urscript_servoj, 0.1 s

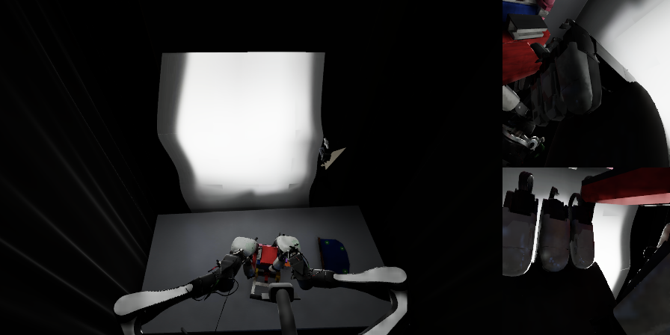R joints -30 -65 42 87 57 -115, 422 -52 138, 14 69 -71, -98 20 -1, 82, tips 25 131 76, 30 22 84, 25 75 10, 40 75 -2, 55 74 -17. L joints 13 -56 33 -109 -44 154, 375 44 188, -15 -72 -68, 98 -19 -2, 74, tips 30 -125 72, 32 -24 77, 16 -73 11, 31 -72 -3, 44 -72 -18. Camera -56 55 1193, 70 -2 -71, -4 -100 -2
servoj([-0.5252, -1.1379, 0.7260, 1.5225, 0.9881, -2.0003]) # right
rq_move(35) # right
set_thumb([0.025, 0.131, 0.076]) # right
set_index([0.030, 0.022, 0.084]) # right
set_middle([0.025, 0.075, 0.010]) # right
set_ring([0.040, 0.075, -0.002]) # right
set_little([0.055, 0.074, -0.017]) # right
servoj([0.2266, -0.9752, 0.5819, -1.8979, -0.7699, 2.6812]) # left
rq_move(56) # left
set_thumb([0.030, -0.125, 0.072]) # left
set_index([0.032, -0.024, 0.077]) # left
set_middle([0.016, -0.073, 0.011]) # left
set_ring([0.031, -0.072, -0.003]) # left
set_little([0.044, -0.072, -0.018]) # left

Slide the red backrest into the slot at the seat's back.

rq_move(153) # right
servoj([0.2187, -1.0101, 0.6207, -1.9116, -0.7595, 2.6987]) # left
rq_move(173) # left
set_ring([0.030, -0.072, -0.004]) # left
